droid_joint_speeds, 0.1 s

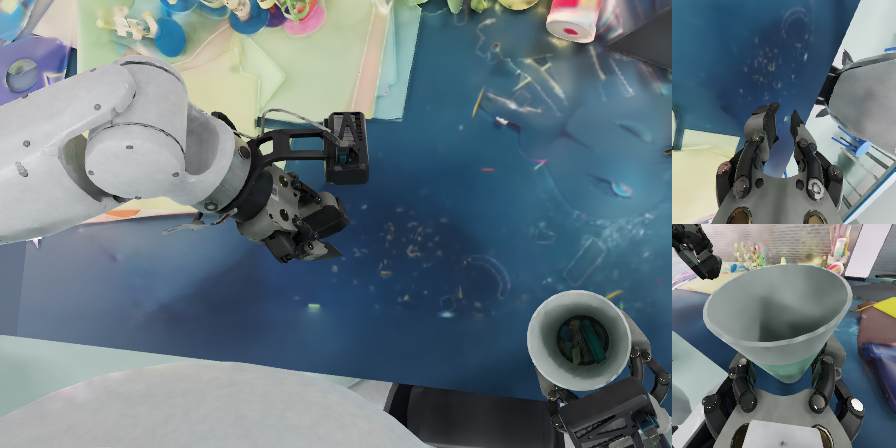R joints -115 -27 33 -111 -49 29 -51, 170 -169 76, 87 46 -17, 45 -89 -9, 80. L joints 25 -44 -7 -111 8 -12 -67, 248 75 112, -27 -37 -89, -89 -25 37, 15. Camera 157 -200 861, 14 33 -93, 6 -94 -33

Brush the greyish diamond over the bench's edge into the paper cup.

[0.00, -0.02, 0.01, 0.03, -0.01, -0.02, 0.00, 0.07, 0.00, 0.00, 0.00, 0.00, 0.00, 0.00, 0.00, 0.87]
